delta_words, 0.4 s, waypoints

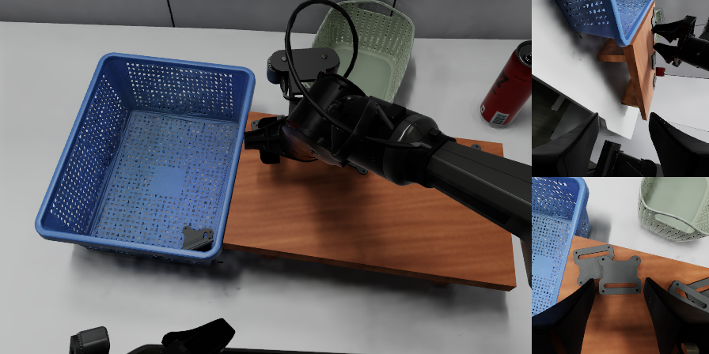R 41 556 359, -8 89 46, 99 3 10, 57. L -54 546 97, 63 44 64, 30 -90 32, 57. Camera 691, 0 88 48, 100 0 0

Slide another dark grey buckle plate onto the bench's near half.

R right 1 down 11 near 1 tipright 1 close 10 L right 0 open 1
